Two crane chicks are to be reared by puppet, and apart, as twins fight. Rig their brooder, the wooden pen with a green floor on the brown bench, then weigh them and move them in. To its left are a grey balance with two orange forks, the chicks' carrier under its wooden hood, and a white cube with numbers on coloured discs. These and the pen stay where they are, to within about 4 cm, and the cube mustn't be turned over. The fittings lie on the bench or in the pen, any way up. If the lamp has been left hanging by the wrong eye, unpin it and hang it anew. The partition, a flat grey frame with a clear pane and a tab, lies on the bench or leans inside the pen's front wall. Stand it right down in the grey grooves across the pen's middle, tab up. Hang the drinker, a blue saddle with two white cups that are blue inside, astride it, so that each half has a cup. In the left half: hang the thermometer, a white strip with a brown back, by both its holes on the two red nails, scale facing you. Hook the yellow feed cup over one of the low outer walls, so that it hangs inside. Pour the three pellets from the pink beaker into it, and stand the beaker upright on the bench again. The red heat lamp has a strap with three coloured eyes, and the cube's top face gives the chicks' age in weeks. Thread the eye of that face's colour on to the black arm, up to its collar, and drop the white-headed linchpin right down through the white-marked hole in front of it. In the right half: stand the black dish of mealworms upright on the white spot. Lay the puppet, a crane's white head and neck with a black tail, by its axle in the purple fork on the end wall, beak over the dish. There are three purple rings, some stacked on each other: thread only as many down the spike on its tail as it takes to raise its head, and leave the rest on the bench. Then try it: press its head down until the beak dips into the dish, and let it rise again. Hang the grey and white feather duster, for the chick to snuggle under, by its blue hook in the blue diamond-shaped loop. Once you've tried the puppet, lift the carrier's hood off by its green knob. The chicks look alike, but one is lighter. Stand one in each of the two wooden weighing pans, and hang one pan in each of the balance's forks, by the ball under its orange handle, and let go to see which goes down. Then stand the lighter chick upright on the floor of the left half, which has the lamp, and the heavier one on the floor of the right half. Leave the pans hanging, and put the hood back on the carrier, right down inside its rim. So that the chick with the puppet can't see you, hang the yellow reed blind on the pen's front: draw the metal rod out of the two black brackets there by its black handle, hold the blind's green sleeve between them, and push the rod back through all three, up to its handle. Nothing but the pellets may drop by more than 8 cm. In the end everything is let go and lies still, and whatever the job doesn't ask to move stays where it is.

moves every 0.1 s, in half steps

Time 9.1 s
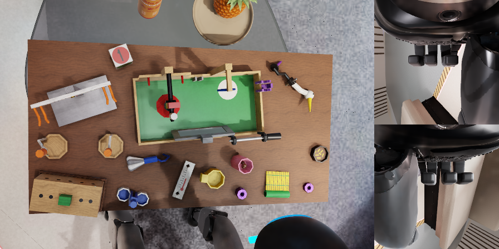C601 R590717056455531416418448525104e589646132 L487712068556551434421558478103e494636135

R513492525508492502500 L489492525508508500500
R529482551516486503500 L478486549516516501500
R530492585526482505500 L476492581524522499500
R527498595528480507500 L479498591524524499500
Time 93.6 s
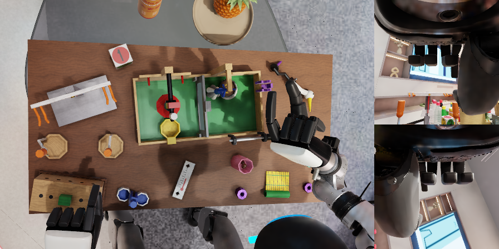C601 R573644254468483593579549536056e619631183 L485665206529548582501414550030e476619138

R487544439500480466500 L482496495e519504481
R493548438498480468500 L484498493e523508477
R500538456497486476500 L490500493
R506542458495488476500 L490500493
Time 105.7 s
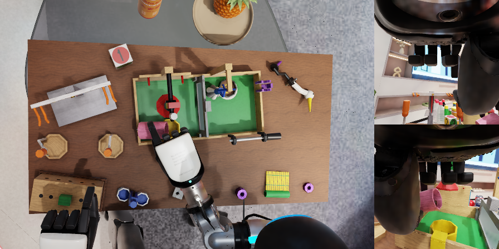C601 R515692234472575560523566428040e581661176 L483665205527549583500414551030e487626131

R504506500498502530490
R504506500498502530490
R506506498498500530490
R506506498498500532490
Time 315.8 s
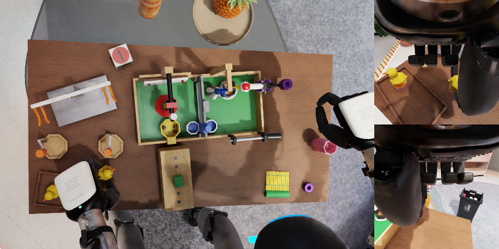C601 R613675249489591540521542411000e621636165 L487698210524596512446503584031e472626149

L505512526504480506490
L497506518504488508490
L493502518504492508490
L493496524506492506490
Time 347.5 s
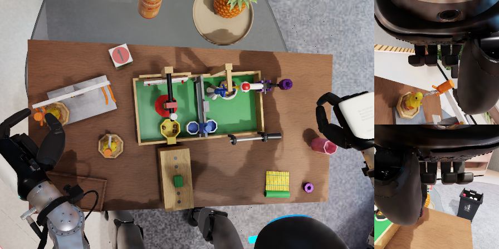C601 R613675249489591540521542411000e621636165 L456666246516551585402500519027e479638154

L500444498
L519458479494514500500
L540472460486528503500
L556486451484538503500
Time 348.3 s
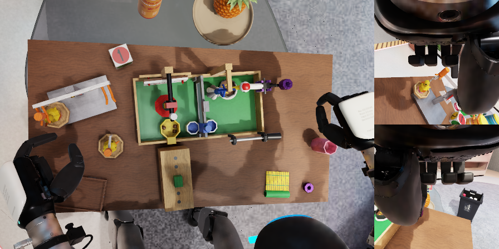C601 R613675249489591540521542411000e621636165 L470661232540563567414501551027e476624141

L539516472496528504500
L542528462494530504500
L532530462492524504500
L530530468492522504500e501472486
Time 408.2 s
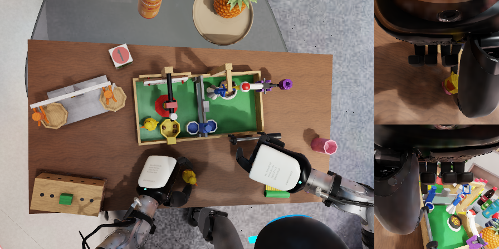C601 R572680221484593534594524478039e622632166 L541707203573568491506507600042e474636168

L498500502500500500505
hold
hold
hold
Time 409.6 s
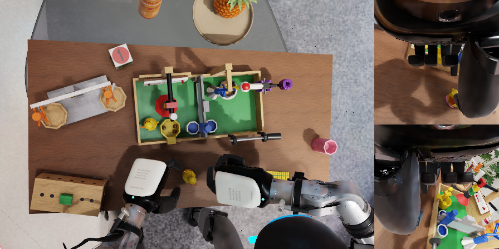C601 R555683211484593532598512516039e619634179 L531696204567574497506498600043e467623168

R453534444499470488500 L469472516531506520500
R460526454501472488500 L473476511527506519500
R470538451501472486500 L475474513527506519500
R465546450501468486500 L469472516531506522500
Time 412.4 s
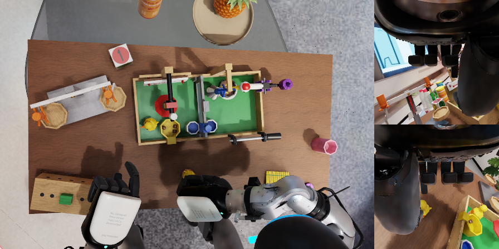C601 R542698200485594529590500544039e607647186 L499673215514573567548435560033e465612160

L500500496
hold
hold
hold
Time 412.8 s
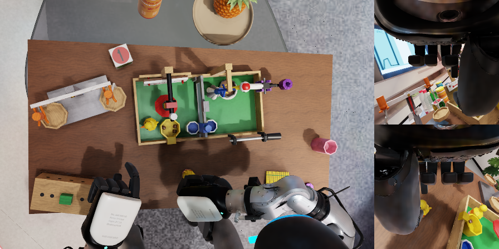C601 R542698200485594530590500544039e607647186 L499672214513572568549436559033e465612160

hold
R498510500500504500500
R496516500500508500500
R494518502502510500500
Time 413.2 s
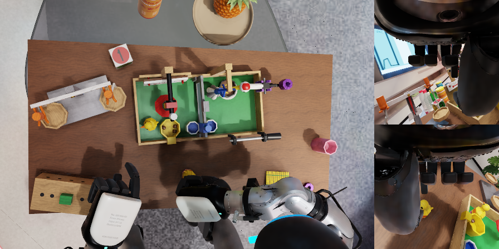C601 R541700199486595529591500542039e606648185 L499672214513572568549436559033e465612160

R496512506502508500500
R496512506502506500500
R496512506500506500500
R498516508500508500500
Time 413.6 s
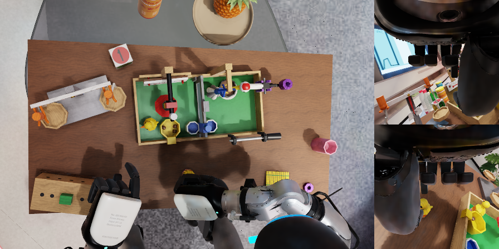C601 R541702200487594531592500539039e606649183 L499673214513572568549436559033e465612160

R500518508500508500500
R500512506
R500506504
R500502502500502500495
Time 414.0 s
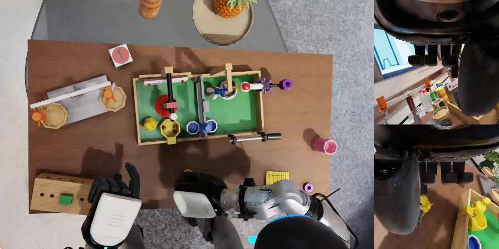C601 R541703200488594531593500536038e606650182 L499673214513572568549436559033e465612160

R500502502500502500495
R500502502500502500492
R500500502500502500492
R500500500500500500492
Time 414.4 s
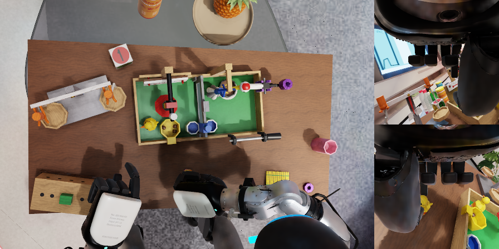C601 R540703200488594531593500536026e606650182 L499673214513572568549436559033e465612160

R500500500500500500492
R500500500500500500492
R500500500500500500493
R500500500500500500495
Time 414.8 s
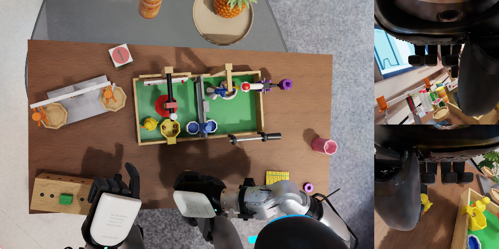C601 R540703200488594531593500536017e606650182 L499673214513572568549436559033e465612160

R500500500500500500495
R500500500500500500495
R500500500500500500506
hold
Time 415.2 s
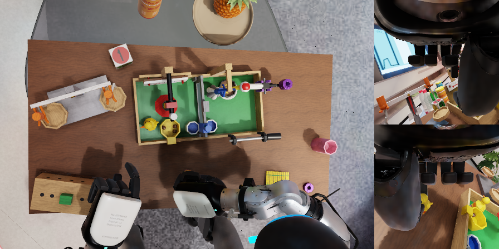C601 R540703200488594531593500536017e606650182 L499673214513572568549436559033e465612160

hold
hold
R500478500
R500456500
R519432511494502508500
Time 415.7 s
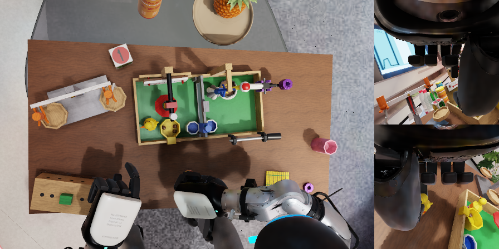C601 R541699201488594531594500535017e607648183 L499673214513572568549436559032e465612160

R539422524489504515500
R560420543485508519500
R559414549481508527500
R559412565483506523500
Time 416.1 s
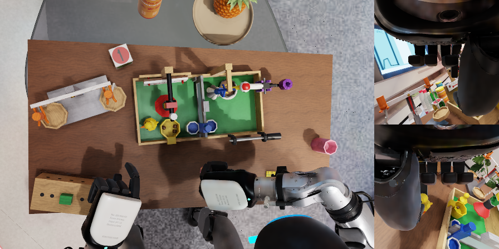C601 R552687208481595524594511531017e614637186 L499673214513572568549436559032e465612160

R556408573487504519500
R544408578491500510500
R540416578490498501500
R528442575496496490500e470426572
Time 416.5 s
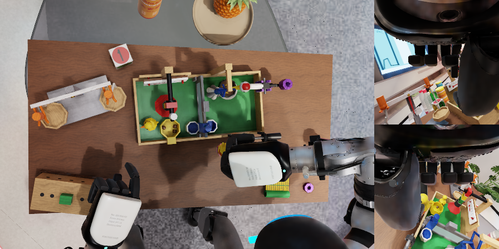C601 R558670224475594522593517534017e612627197 L499673214513572568549436559032e465612160

R523472565497500480500
R517488561501500478500
R517514563505510482500
R523540565509520484500
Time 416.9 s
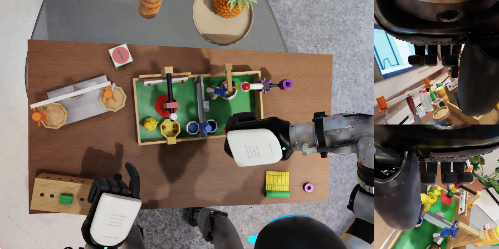C601 R560670234487596523594505534017e607618205 L499673214513572568549436559032e465612160

R519542559511522487500
R521542553514524493500e511506489
R526546541512528499500e525510479
R517534527508522504500
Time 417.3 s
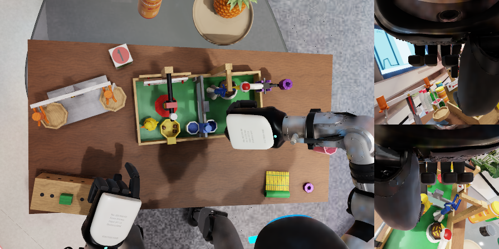C601 R566681240497596528598497521017e608621204 L499673214513572568549436559032e465612160

R507522522506518510500
R513516523508518510500
R517516521506518508500
R507498526508512506500
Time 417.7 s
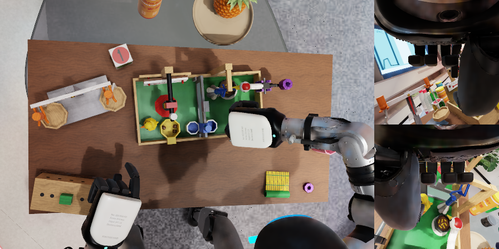C601 R568687240497596528599499513017e611624200 L499673214513572568549436559032e465612160

R505494526508512506500
R511498523508512506500
R511498523508512506500
R505492524508510506500
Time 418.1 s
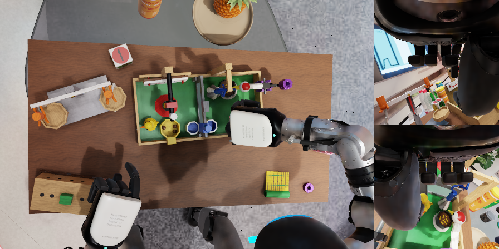C601 R570691240497596529600500508017e612625199 L499673214513572568549436559032e465612160

R507492526508510506500
R509494524506510506500
R509494524506510506500
R511492525508510504500
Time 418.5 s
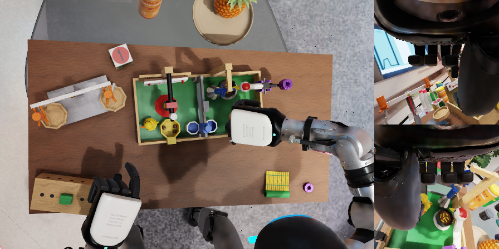C601 R570693241496596529600502505017e612626198 L499673214513572568549436559032e465612160

R509488524508508502500
R505482524508506502500
R503480522506504502500
R503480520506504504500
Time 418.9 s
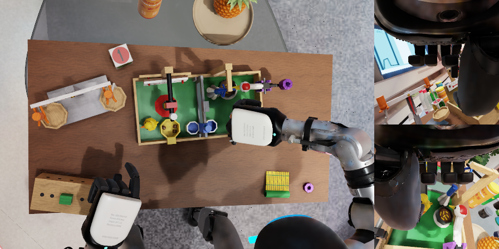C601 R571693241497595530600502504017e613626197 L499673214513572568549436559032e465612160

R503480520506504504500
R501484516504504504500
R501490512
R500494506
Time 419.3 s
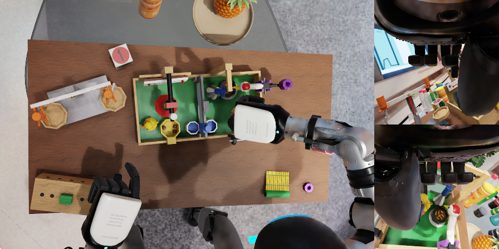C601 R571691243497595532600503502017e613626197 L499673214513572568549436559032e465612160

R500498502
hold
hold
hold
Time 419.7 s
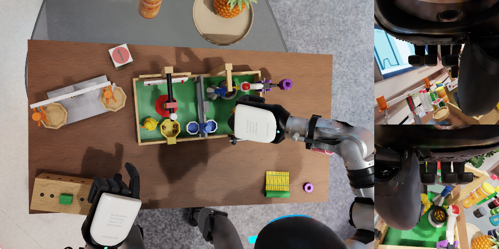C601 R571691243496595532600504502017e613626198 L499673214513572568549436559032e465612160

hold
R500514500500498500500
R500530500
R504540500500496500500
R506540498
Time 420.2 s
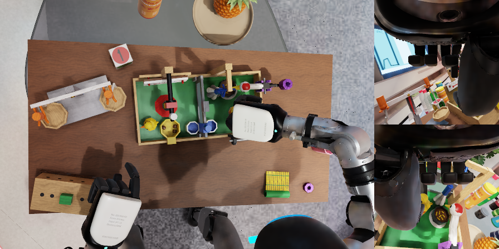C601 R571694244494595532600505503017e612627198 L499673214513572568549436559032e465612160

R508534500498496498500
R506528498
R506526498
R504524498
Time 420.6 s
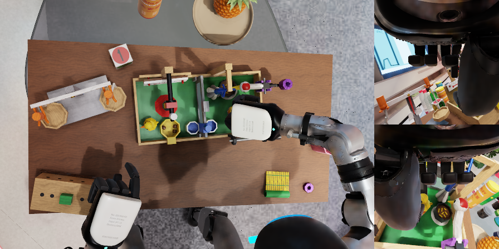C601 R571698244494595531600505504017e611629199 L499673214513572568549436559032e465612160

R502524498
R504524496
R504520496
R504514494
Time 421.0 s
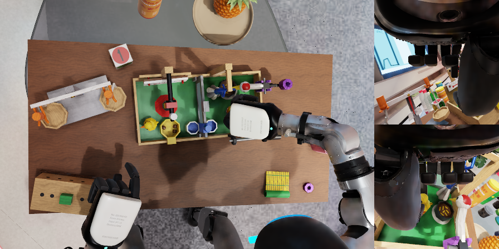C601 R571701244494595532600505504017e610630199 L499673214513572568549436559032e465612160

R502510494
R502508494
R502508494
R502508494
R502506496
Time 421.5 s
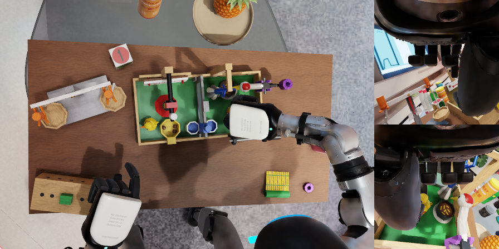C601 R572702244494595531600505504017e610630199 L499673214513572568549436559032e465612160

R500504496
hold
hold
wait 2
R500500500500500500528
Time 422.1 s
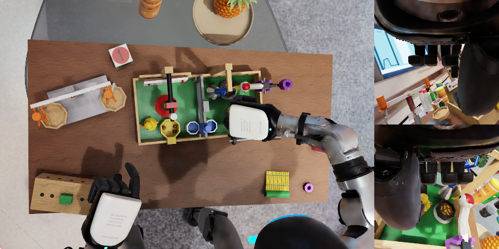C601 R571702244494595531600505504019e610630199 L499673214513572568549436559032e465612160

R500500500500500500528
R500500500500500500513
R500500500500500500505
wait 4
R498482492
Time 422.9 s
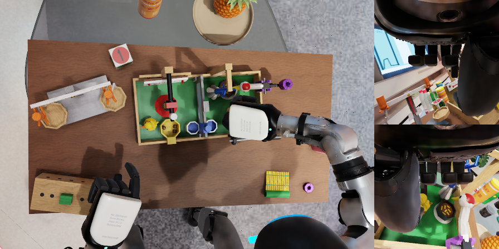C601 R572702243495595531600504504031e610630198 L499673214513572568549436559032e465612160

R497464482
R491448476
R487444477
R492442492497508518500
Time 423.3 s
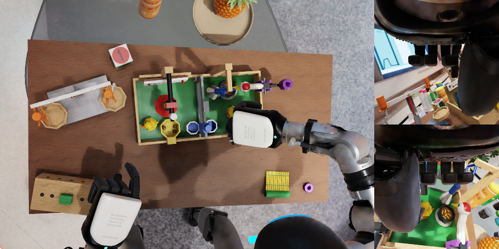C601 R572694240495595531600504504031e614627196 L499673214513572568549436559032e465612160

R500440508494514534500
R507442518492522542500
R513444521492524542500
R511450519494528542500
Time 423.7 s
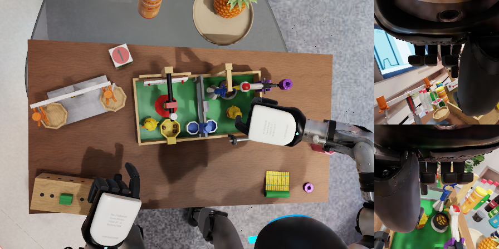C601 R573686241477593528596526493031e616625194 L499673214513572568549436559032e465612160

R511456515492528542500
R509456516494530542500
R509458516494532540500
R509460512496532540500
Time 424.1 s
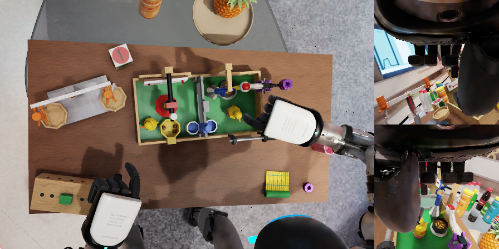C601 R574682241461588527586545475031e618625191 L499673214513572568549436559032e465612160

R507460514498534540500
R507462514498536538500
R507462516500536538500
R505460516502536538500
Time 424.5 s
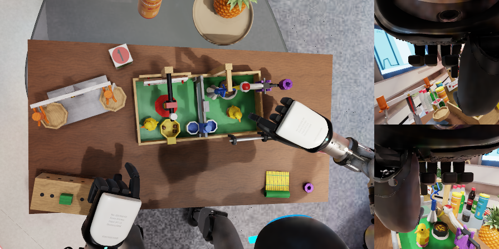C601 R576679240450580532568560457031e621625185 L499673214513572568549436559032e465612160

R507464514502538536500
R509464514502538536500
R509466514504540534500
R510472509504540532500
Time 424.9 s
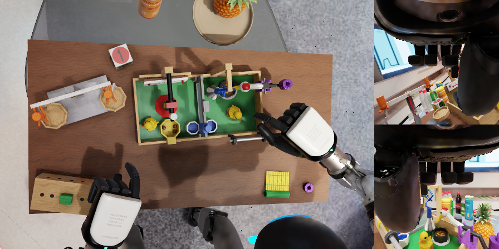C601 R576676240443570543543570443031e623624179 L499673214513572568549436559032e465612160

R512478505502540530500
R514486501500540530500
R516490499499542528500
R516496493499542526500
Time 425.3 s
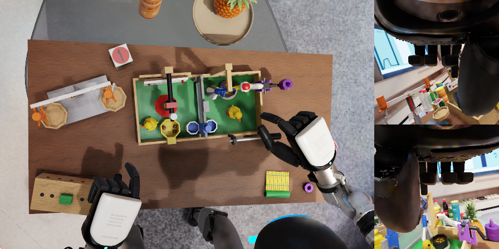C601 R578673239443559557515576436031e624623175 L499673214513572568549436559032e465612160

R518498491497540524500
R517504487497540522500
R515508481495540522500
R513512477495540522516
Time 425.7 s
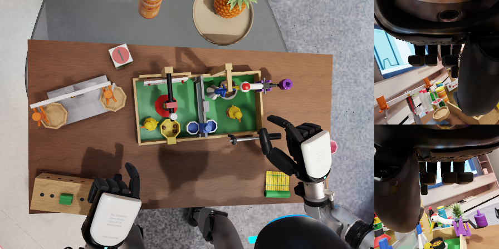C601 R580673238450551570486575435034e624626172 L499673214513572568549436559032e465612160

R513512475495540520516
R511514471493538520531e494538454
R510516469493538518527e489540446
R513506477497538518532
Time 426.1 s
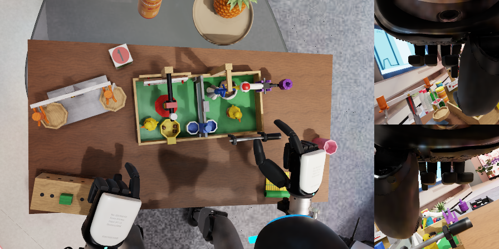C601 R583677233463549579459568439068e622633164 L499673214513572568549436559032e465612160

R511500481501536518524
R510512467495536518518
R508516462493538518511e465542432
R508518460491538516507e458540424
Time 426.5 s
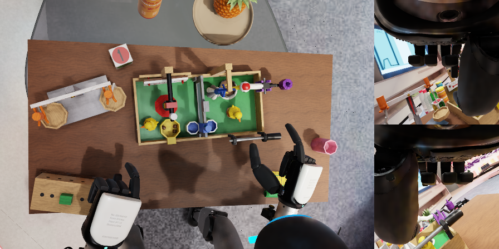C601 R586679228480548585435559451088e617641156 L499673214513572568549436559032e465612160

R508510464495536514505
R508510464495532514500
R508514458493532516500
R509522449489534519500e445512435
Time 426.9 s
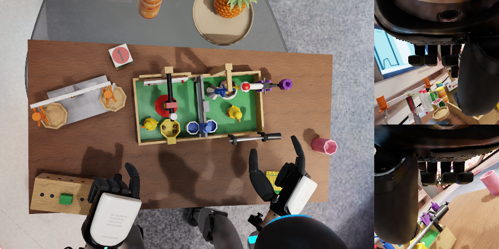C601 R589682223495550586419549467088e608646147 L499673214513572568549436559032e465612160

R509524447487534519500e439506433
R511520447487532519500
R511518449487530519500
R513524439483530521500
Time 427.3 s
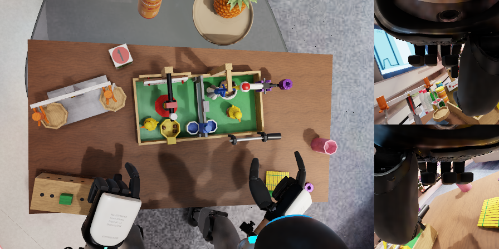C601 R593687214509557581408537484088e599647137 L499673214513572568549436559032e465612160

R515530433481532523500e447476445
R516530427479530525500e449466440
R517526431481526523500
R508512458489512515500
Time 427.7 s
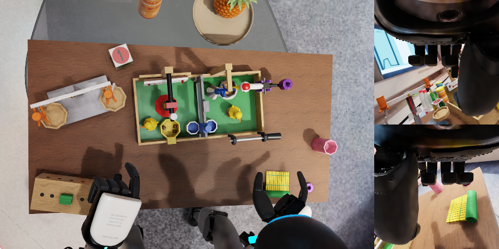C601 R598693202516568571403524499088e591642129 L499673214513572568549436559032e465612160

R506520452487512519500
R509526439483512523500e472452459
R509524439483512523500e468450460
R511516447485508517500
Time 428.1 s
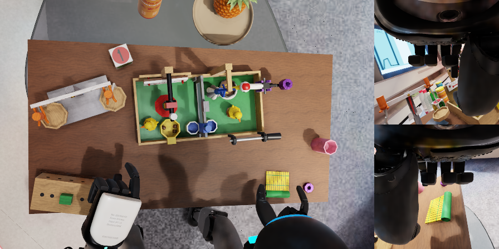C601 R602698192514577562401512507089e588636124 L499673214513572568549436559032e465612160

R510510459489502515500
R508516454487504517500
R504514460489502515500
R500510468491500512500
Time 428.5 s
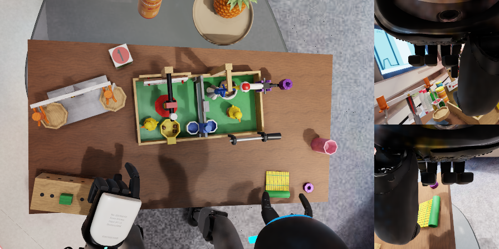C601 R605700186510581557401506510089e590632122 L499673214513572568549436559032e465612160

R497512476492500508500
R495514484494500506500e494492496
R493518486494498506500
R493520482492498506500
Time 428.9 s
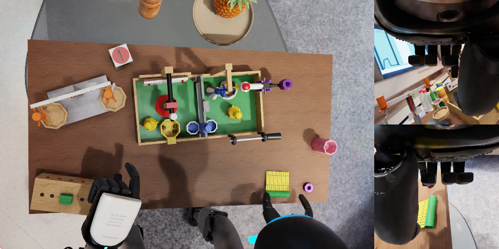C601 R606702186508582556401503511089e590632122 L499673214513572568549436559032e465612160

R493520484492498504500
R493518484492498504500
R493518482492496504500
R491512480492496504500
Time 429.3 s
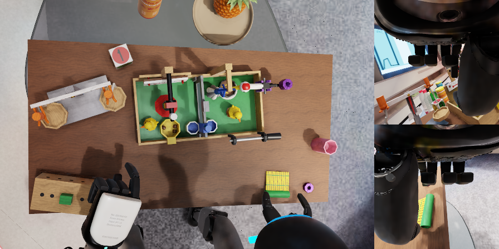C601 R607705185507583555401501511089e590633122 L499673214513572568549436559032e465612160

R489506485494496502500
R489502487
R489502487
R489502487
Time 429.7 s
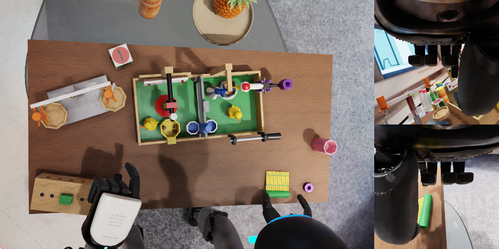C601 R607705184506584554401501511089e590632122 L499673214513572568549436559032e465612160

R490502491
R492500496
R496498498
hold
